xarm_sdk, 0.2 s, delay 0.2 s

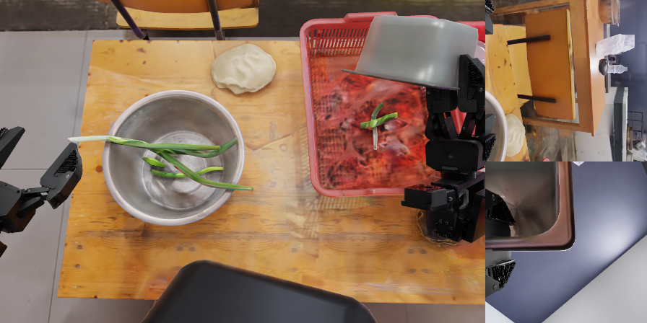R 466 -303 300, 87 12 47, -30 -63 72, 12. L 371 323 262, 92 -28 -28, -29 -96 2, 82. Camera 142 6 852, 29 2 -96, 1 -100 -2
right.set_servo_cartesian([466.5, -302.8, 300.3, 56.6, -30.5, 116.6])
right.set_gripper_position(121)
left.set_servo_cartesian([370.6, 323.5, 262.2, 176.3, -73.6, -13.4])
left.set_gripper_position(850)

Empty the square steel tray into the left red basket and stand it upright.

right.set_servo_cartesian([464.6, -301.4, 301.6, 57.3, -31.3, 116.1])
right.set_gripper_position(0)
